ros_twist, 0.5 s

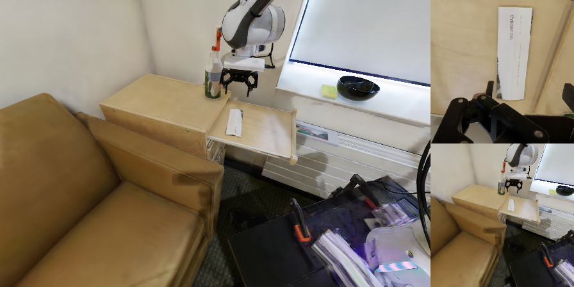R 667 72 115, 1 0 -100, 49 87 1, 88. Camera 64 412 486, 66 -28 -70, -35 -94 4

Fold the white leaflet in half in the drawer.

twist: {linear: {x: -0.001, y: -0.004, z: 0.009}, angular: {x: 0.00, y: 0.00, z: 0.00}}
gripper: {position: 0.088}
